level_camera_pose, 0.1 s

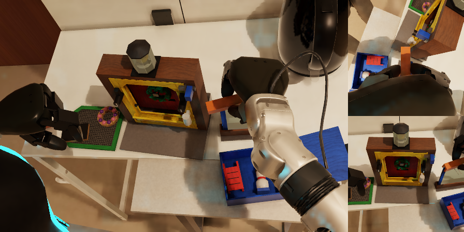R -5 534 319, -50 86 11, -17 -23 96, 17, tips -29 72 126, -25 96 121, -56 44 54. L -288 512 260, 40 91 -10, 91 -39 13, 34, tips 7 64 131, 4 104 134, 43 41 59. Camera 708, -17 86 48, 98 20 0
R499633330450586511483477596017t500500500i500500500m500500500 L428628315540591490591461513034t500500500i500500500m500500500

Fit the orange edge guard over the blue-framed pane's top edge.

R505635333457590504495493600000 L421629317537592489589468532032i500499500
